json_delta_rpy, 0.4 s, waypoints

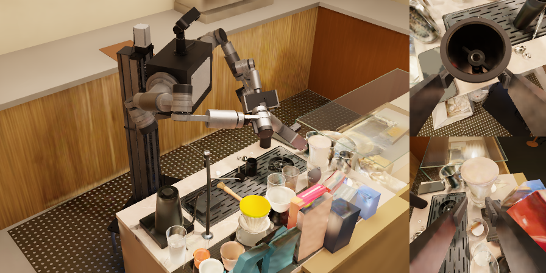R 654 -181 210, 42 57 -71, 80 -60 0, 30. L 461 64 77, 39 -45 -81, -75 -66 0, 52. Base. Camera 836 -1678 1252, -30 77 -56, 93 36 0

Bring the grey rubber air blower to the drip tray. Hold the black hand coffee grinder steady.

{"right": {"position": {"x": 14.1, "y": -65.1, "z": -12.2}, "rotation": {"roll": 0.2, "pitch": -0.1, "yaw": -3.8}, "grip": 0.67}, "left": {"position": {"x": 0.2, "y": 0.1, "z": 0.0}, "rotation": {"roll": 0.0, "pitch": -0.1, "yaw": 0.0}, "grip": 0.12}}
